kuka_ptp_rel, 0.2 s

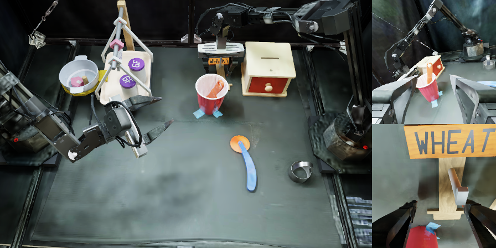R joints -41 34 -7 10 70 43, 269 -99 21, -20 0 -98, 5 -100 -1, 62. L joints -34 0 45 -73 -73 62, -33 61 228, 52 -85 -3, -81 -48 -33, 54. Camera -427 -3 812, 52 1 -85, 3 -100 0

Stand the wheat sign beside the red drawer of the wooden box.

R: PTP_REL {A1 0.01, A2 0.05, A3 0.06, A4 0.00, A5 -0.04, A6 -0.02}
R: GRIP(62.1)
L: GRIP(54.1)
